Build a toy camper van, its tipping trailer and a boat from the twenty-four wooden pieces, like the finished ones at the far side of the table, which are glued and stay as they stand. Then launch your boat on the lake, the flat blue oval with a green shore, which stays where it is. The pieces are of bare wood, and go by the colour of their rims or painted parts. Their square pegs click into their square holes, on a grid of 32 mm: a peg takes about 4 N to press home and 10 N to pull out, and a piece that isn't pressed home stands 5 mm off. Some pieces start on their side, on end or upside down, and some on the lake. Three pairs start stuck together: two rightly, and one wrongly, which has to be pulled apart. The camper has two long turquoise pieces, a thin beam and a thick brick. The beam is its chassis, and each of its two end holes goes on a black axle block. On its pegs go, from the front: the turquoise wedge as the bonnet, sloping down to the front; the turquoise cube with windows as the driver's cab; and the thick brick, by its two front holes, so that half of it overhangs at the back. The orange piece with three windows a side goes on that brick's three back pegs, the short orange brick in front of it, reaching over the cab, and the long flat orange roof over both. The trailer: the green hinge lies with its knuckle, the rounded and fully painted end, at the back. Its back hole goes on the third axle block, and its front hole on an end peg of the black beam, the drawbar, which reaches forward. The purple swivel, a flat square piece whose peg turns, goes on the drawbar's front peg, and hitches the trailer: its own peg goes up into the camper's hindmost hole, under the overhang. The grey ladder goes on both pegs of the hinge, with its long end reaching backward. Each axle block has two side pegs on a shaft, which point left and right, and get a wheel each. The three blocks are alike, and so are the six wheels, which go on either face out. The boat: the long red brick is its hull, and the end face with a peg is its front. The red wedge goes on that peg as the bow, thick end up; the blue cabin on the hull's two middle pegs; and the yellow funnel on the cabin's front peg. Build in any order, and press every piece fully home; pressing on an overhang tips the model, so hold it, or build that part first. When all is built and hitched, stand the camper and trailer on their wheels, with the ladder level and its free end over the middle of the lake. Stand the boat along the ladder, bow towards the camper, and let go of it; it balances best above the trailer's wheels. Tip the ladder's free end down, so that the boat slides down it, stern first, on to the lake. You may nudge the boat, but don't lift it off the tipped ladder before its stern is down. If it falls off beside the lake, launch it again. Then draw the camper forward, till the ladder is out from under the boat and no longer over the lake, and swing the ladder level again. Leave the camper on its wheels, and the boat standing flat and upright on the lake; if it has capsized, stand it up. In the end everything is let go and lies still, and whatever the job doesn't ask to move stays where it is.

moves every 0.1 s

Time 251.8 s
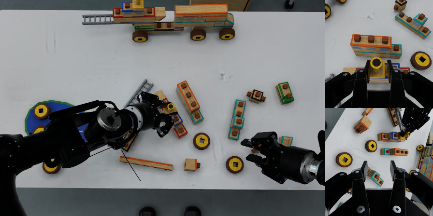C575 R555709276445577533461441571046e627625216 L509730306561571535450502586031e421652259

R506514501500501482500 L489490496
R506514502500500483500 L479481491501500501500
R501508501500499490500 L484483494
R500505501500499492500 L481489495502500503500
R504508501500500489500 L473492492503501506500
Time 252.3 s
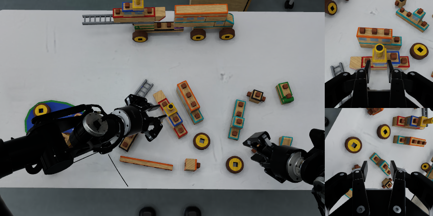C575 R560715277467588534449453572046e626626224 L499725303558573536449498586032e414647256

R503509501500500489500 L466492491504501507500
R500506499500500493500 L478494495503500504500
R501507499500500492500 L478497495502500505500
R505510500499500489500 L471498493503501508500
R504510500499500489500e484495529 L465498493504501509500
